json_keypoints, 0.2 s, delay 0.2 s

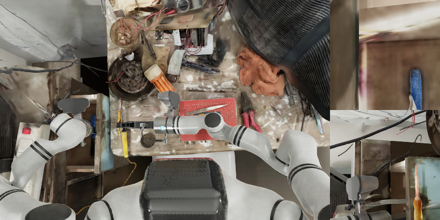R 205 235 101, 5 96 -26, -2 -26 -96, 9. L 197 404 -28, 1 25 -97, -2 -97 -25, 27. Camera 154 -16 855, 13 12 -98, -4 -99 -13
{"right": {"points": [198.3, 119.3, 132.0, 205.1, 238.7, 114.4, 204.6, 231.1, 86.6]}, "left": {"points": [196.3, 374.2, 88.4, 196.5, 381.1, -33.6, 197.6, 426.5, -22.1]}}

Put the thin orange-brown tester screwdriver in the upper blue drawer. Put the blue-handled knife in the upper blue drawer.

{"right": {"points": [198.2, 119.3, 132.0, 205.0, 237.6, 110.2, 204.7, 232.3, 90.9]}, "left": {"points": [201.2, 373.1, 198.0, 201.2, 378.3, 75.7, 202.2, 425.5, 87.3]}}
